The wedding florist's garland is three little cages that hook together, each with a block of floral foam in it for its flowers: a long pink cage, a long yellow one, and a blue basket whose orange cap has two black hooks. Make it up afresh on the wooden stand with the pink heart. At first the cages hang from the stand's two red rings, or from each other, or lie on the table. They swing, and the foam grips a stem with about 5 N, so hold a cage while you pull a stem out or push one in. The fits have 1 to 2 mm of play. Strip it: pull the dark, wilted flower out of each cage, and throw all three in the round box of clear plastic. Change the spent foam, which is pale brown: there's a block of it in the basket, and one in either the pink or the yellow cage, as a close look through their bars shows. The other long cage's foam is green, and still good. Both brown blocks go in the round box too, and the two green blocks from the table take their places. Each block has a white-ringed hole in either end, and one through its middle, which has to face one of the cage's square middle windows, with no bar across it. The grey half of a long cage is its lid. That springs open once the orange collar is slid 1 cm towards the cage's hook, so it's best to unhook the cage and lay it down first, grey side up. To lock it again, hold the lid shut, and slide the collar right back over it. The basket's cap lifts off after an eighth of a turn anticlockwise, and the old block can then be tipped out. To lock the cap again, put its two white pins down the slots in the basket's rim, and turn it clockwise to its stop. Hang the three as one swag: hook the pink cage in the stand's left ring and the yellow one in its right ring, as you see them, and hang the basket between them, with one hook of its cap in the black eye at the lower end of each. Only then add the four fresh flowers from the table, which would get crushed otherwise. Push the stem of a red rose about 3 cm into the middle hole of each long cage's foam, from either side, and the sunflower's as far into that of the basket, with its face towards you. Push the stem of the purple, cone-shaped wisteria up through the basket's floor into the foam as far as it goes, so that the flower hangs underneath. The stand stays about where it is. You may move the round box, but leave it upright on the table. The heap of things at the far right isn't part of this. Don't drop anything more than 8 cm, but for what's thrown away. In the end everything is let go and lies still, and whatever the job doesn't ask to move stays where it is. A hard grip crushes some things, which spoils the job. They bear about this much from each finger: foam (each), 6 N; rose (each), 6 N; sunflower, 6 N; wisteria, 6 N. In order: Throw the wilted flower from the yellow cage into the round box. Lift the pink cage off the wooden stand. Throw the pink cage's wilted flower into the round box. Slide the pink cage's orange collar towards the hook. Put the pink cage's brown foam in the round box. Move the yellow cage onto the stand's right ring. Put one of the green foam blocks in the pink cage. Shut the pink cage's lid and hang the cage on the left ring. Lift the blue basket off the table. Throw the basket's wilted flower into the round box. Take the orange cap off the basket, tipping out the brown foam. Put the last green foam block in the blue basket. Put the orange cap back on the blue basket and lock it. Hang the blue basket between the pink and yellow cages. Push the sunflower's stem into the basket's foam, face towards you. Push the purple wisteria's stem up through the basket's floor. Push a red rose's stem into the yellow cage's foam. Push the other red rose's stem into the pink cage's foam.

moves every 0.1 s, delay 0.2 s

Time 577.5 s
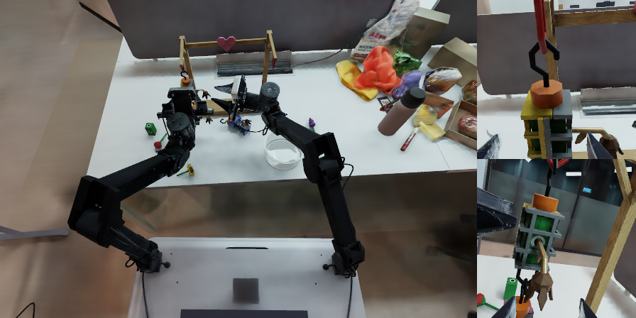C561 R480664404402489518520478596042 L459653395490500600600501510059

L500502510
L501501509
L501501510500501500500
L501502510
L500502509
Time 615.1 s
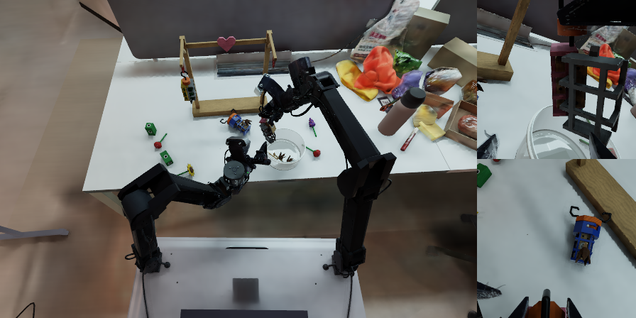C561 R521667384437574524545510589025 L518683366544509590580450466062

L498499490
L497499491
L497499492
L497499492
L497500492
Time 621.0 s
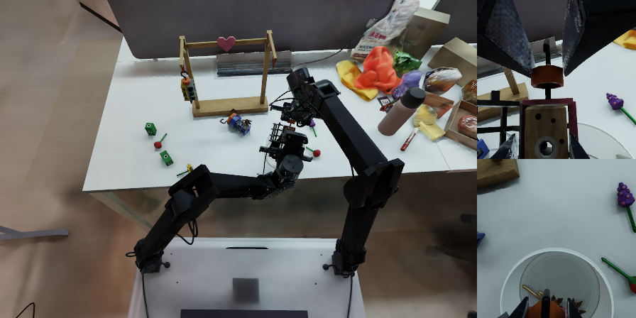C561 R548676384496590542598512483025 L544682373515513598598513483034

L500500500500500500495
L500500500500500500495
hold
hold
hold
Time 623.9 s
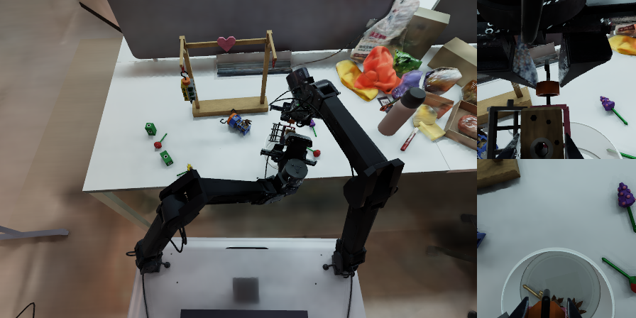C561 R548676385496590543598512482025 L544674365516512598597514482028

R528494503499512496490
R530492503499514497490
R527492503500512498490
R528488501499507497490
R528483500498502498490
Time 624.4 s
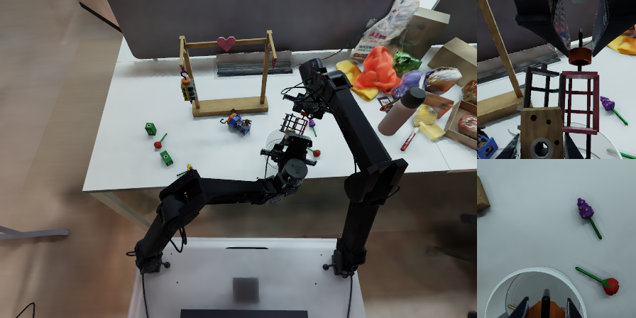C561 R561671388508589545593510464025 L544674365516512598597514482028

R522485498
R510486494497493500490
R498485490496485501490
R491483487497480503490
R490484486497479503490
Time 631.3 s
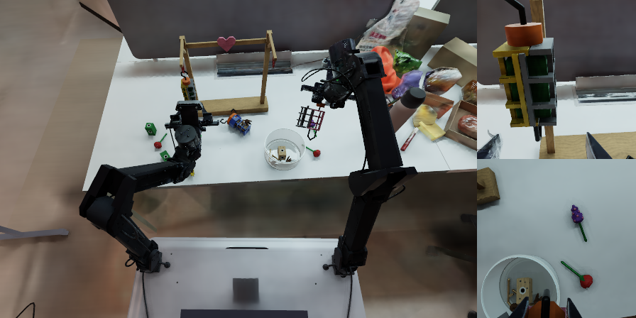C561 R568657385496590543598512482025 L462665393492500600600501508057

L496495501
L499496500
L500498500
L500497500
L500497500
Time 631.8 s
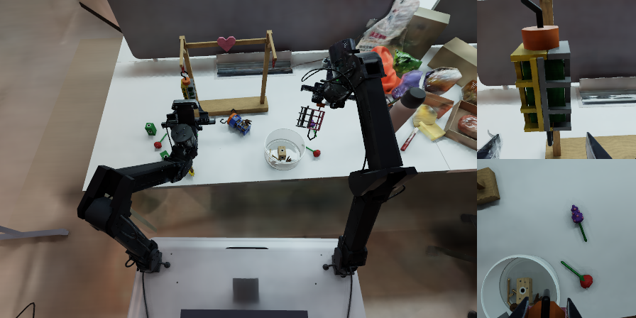C561 R568657385496590543598512482025 L460665394491500600600501509057

L500497500
hold
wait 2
L500497512501499499500
L499496521
L499499522
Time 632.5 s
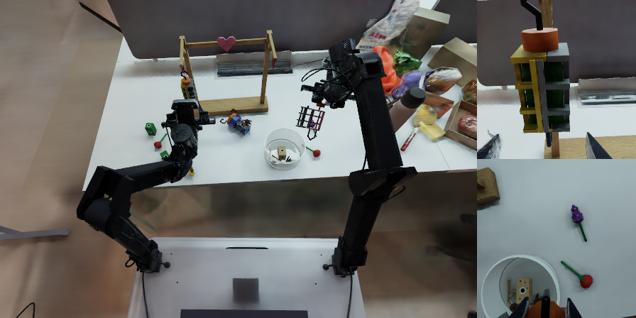C561 R568657385496590543598512482025 L460664394492500600600500508057

L499503518
L500503516
L500503513
L500503511
L500503508
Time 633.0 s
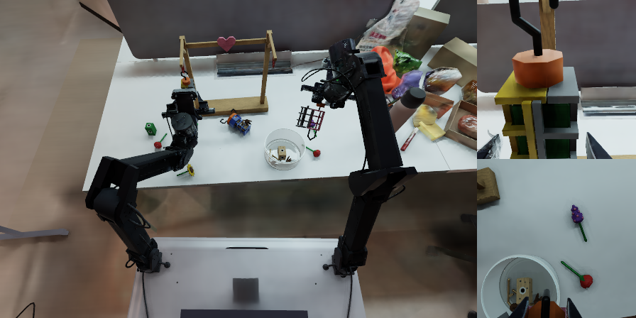C561 R568657385496590543598512482025 L459662403490498600600499510057

L500503504500500500460
L500503501500500500460
L501502501500500500460
L500502501500500500463
L500502501500500500463
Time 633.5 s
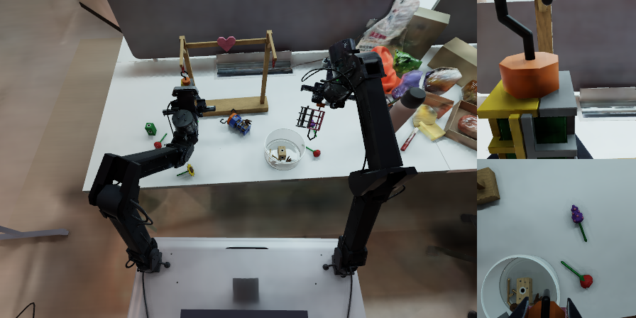C561 R568657385496590543598512482025 L459662405491499600600499509038

L501502500500500500463
L499496500
L498489500
L498491500
L499493499
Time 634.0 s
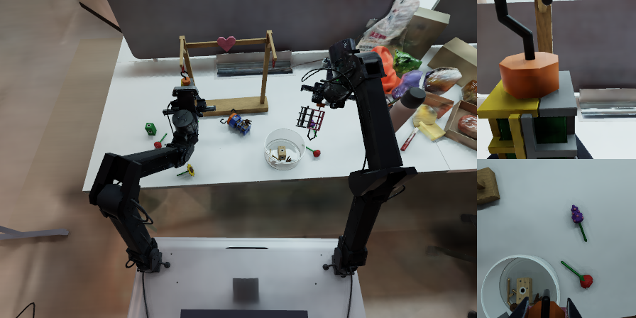C561 R568657385496590543598512482025 L459662406491499600600499509038

L500495499
L499494499
L499494499
L500494499
L500495499
L499497500
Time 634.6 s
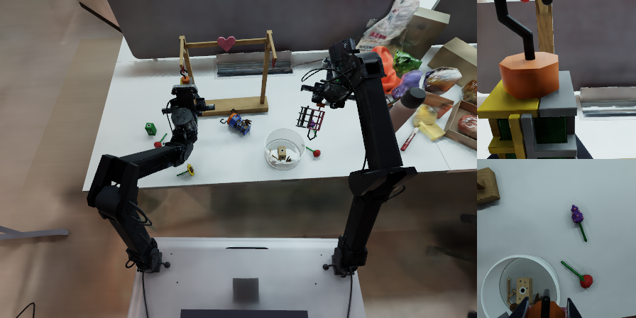C561 R568657385496590543598512482025 L459661406491500600600500509038

L499498500
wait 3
L500496500
L499493500502499501490
L499495500
L499499500
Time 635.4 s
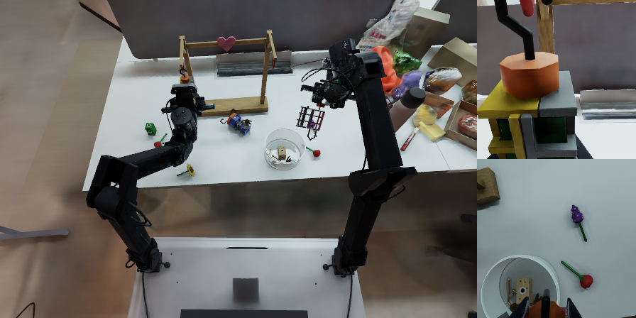C561 R568657385496590543598512482025 L459660405491498600600499509038

L499500500
hold
L498498500
L497496500
L496495499
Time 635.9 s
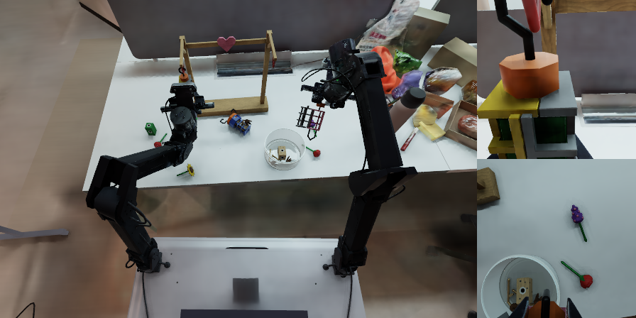C561 R568657385496590543598512482025 L458659406490497599600499510038

L496496499
L495498499
L494499499
L493501499
L493503499
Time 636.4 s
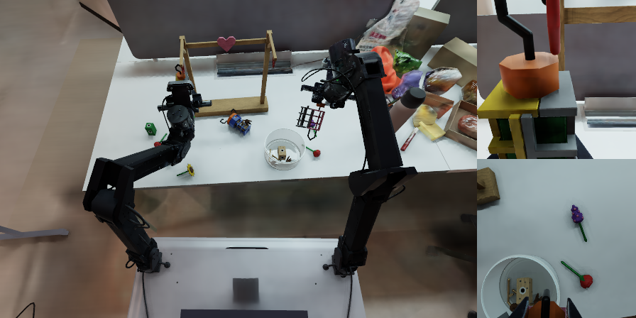C561 R568657385496590543598512482025 L456656405489496599599499511038

L494505499
L494505499
L494504499
L494503499
L497503499
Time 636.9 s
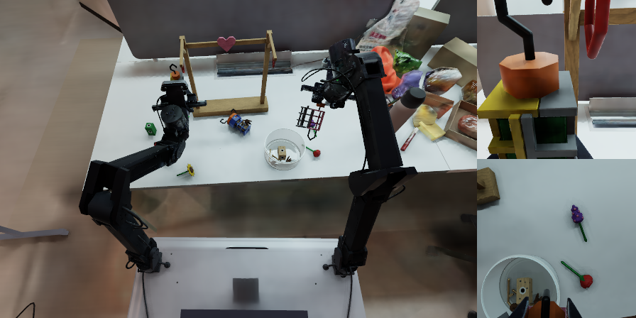C561 R568657385496590543598512482025 L452656405489496599599499511038

L499503499
L501504499
L502504499
L502504500
L502503500
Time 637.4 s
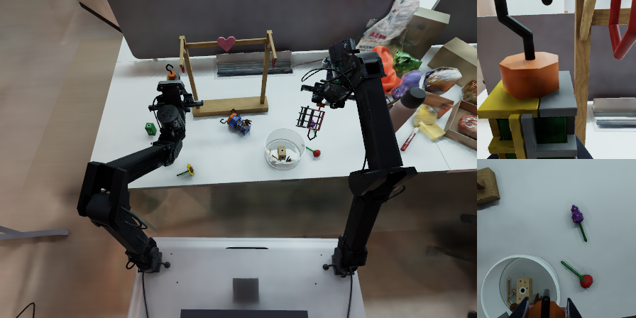C561 R568657385496590543598512482025 L450656405489496599599499511038

L501503500
L501503500
hold
hold
hold
R507500493 L502501485
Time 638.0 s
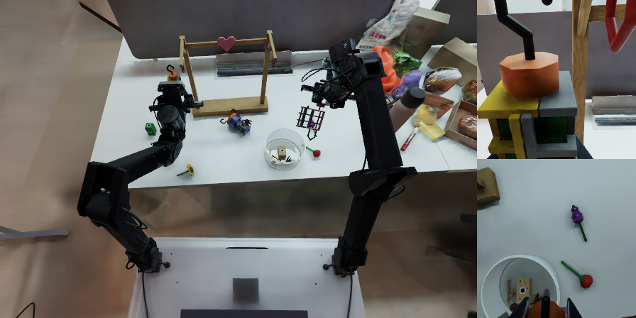C561 R568657385496590543598512482025 L450656405490497599599500510038

R515500486 L504502470
R518498485 L503499466
R519497486 L514497476501499499490
R518500485 L526498485
R517500486 L530500489
R509499493 L529500497
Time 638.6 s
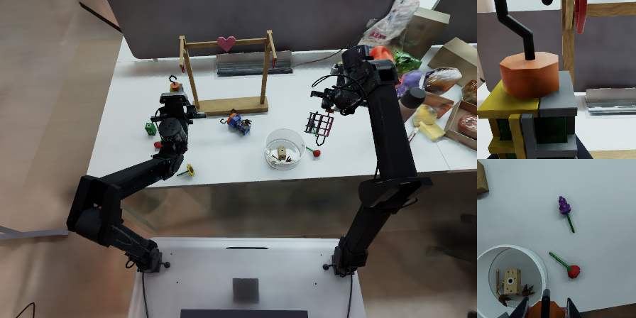C561 R574657380497590543598512482025 L453657394491498600600500509038

R501499499 L531499505
L533499507
L532499509500499500490
L532499511
L532500512
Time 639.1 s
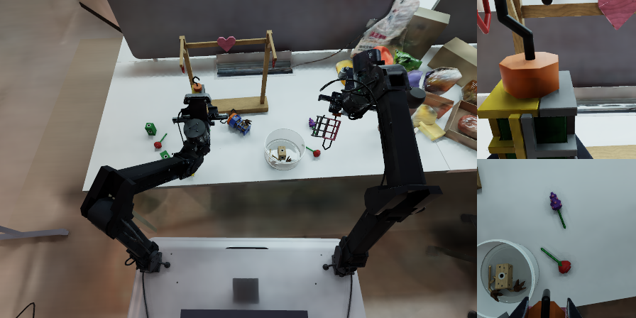C561 R579656376497590543598512482025 L472657394492498600600499508038

L533502512
L533501512499498500490
L531501512
L532502512
L533502513
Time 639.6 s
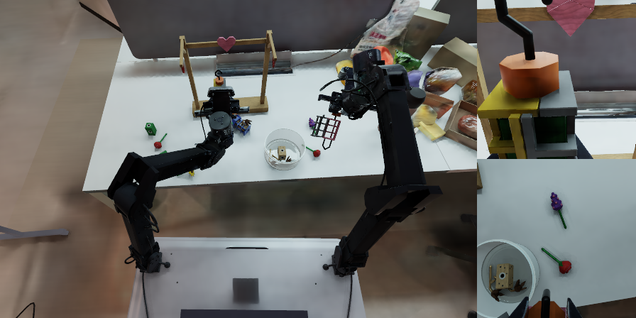C561 R578656376496590543598513482025 L489656400492498600600499508038

L532502512
L532502511
L532501511499499500490
L531502510
L519503506
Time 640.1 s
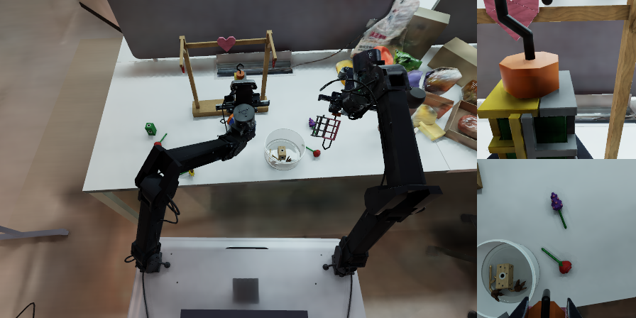C561 R578656376496590543598513482025 L505656406491498600600498509038

L514503504
L514501505
L516501503
L514502502
L510502502
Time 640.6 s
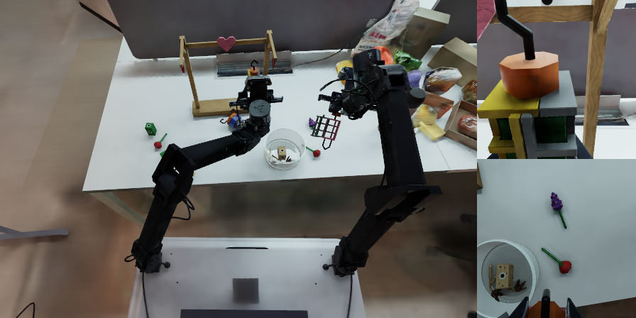C561 R578656376496590543598513482025 L515656409492498600600498508038

L507501502
L507502502
L508502502
L508502501
L506502501
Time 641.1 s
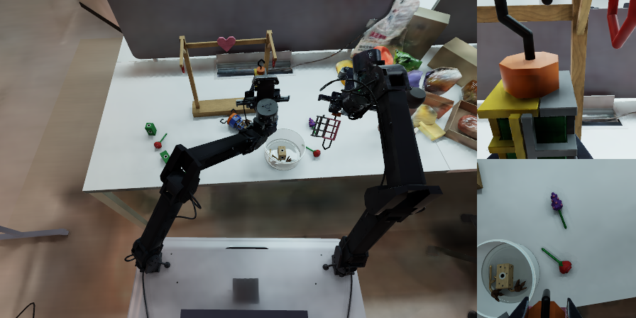C561 R578656376496590543598513482025 L520657410492498600600498508038

L503501501
hold
hold
hold
hold
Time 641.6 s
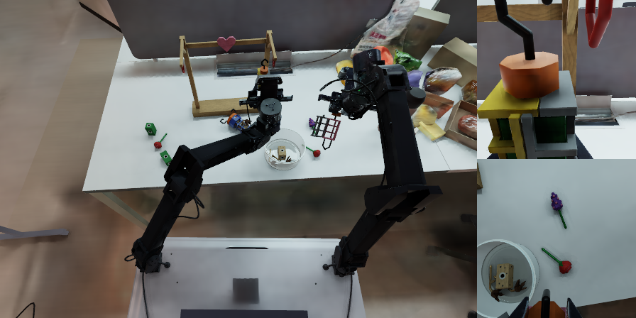C561 R578656376496590543598513482025 L522657411492498600600498508038

L503503499498499501490
L507504499497499501490
L510503499
L510503500
L509504500
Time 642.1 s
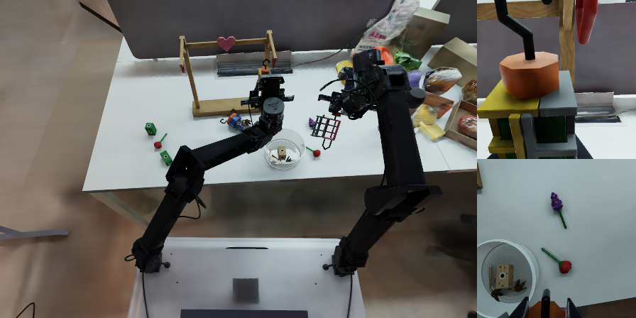C561 R578656376496590543598513482025 L524657411490500600600500510038

L508505500
L507506500
L506506500
L504505500
L502505501
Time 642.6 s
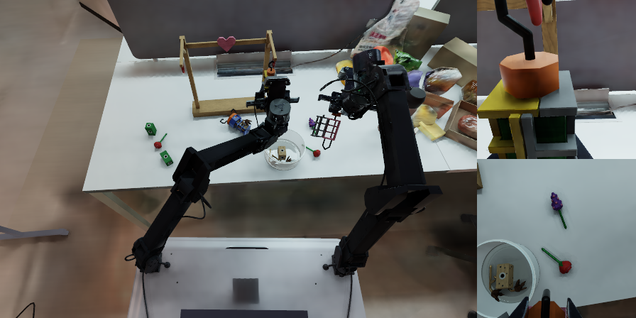C561 R578656376496590543598513482025 L528659411490501600600501510038

L502506500
L501505500
L500502500
hold
hold
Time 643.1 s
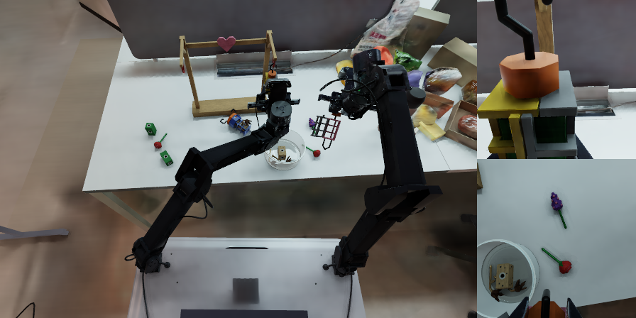C561 R578656376496590543598513482025 L529662411490501600600501510038

hold
hold
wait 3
L500501500500500500520
L500500500500500500520
L500500500500500500517
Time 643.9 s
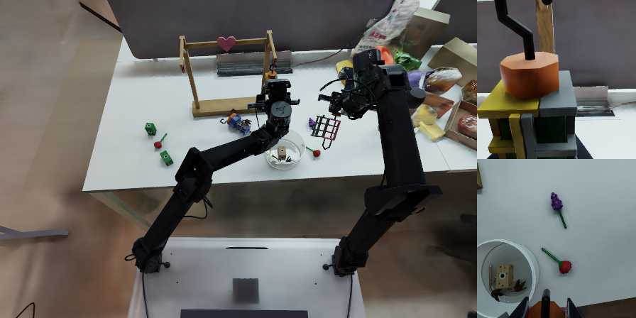C561 R578656376496590543598513482025 L529662411490501600600500510038

hold
hold
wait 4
L501501487
L502502475
L504497467
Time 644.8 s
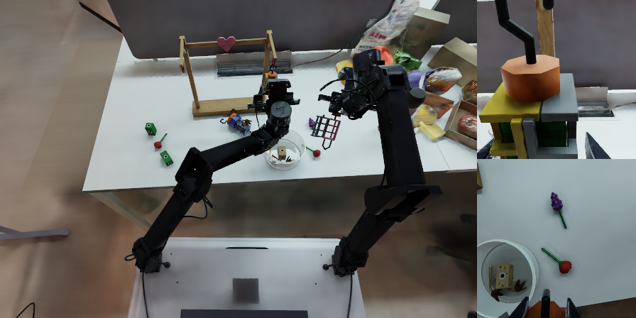C561 R578656376496590543598513482025 L529663411490501600600501510056

L503488466
L486494476499497497500
L471504485495495496500
L465509490493494496500
L463511491492494496500
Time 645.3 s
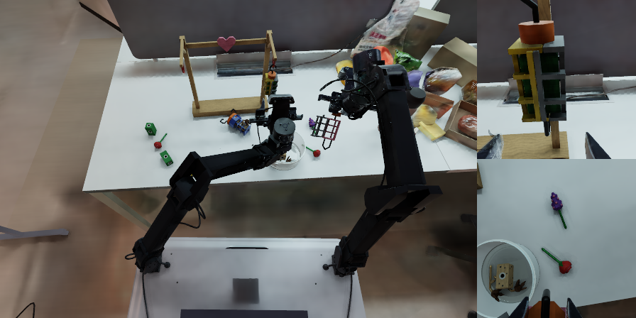C561 R578656376496590543598513482025 L529665397490504599600502509056

L464512490492494496500
L466512489492495495500
R486506501498501503490 L466512489492495495500
R473512503496503507490 L465513489492495496500
R464516504495504510490 L466513489492495496500
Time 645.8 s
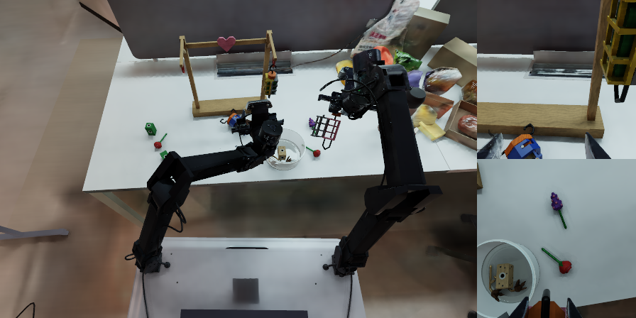C561 R578657376496590543598513482025 L512672392482517597598498519056

R477510502497504507490 L479508493495497497500
R478510502497504507490 L479508493494497497500
R472512503497505509490 L473511491493496497500
R465516503496505511490 L466513489492495497500
R462517503495505511490 L464514489492495497500
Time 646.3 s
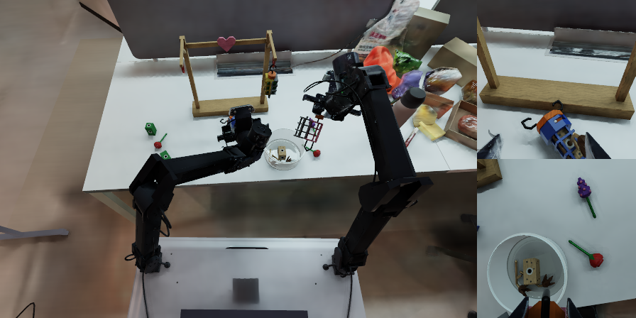C561 R565662377488592538595522477025 L499677387477529593597496525056

R464515504495506511490 L465515489491495497500
R464516504495506511490 L466515488491495496500
R464515504495506511490 L467515488491495496496
R463515504495505511490 L466515488492495497500
R463515504495505511490 L466515488492495497500
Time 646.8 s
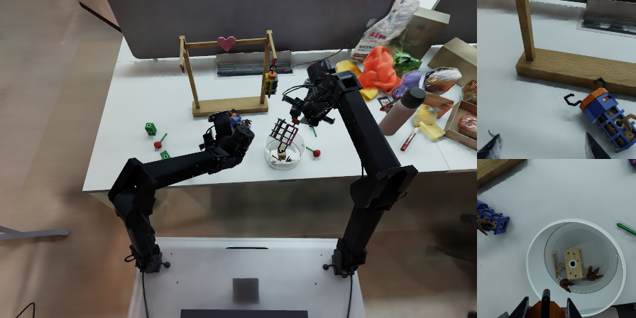C561 R548670379476592532589534469025 L483684381471542586594495534056

R477509502497504507490 L465515488491495497500
R491503500499503503490 L465514488491495497500
L466514487491495497500
L466515487491495497500
R501498500 L466516487491495497500
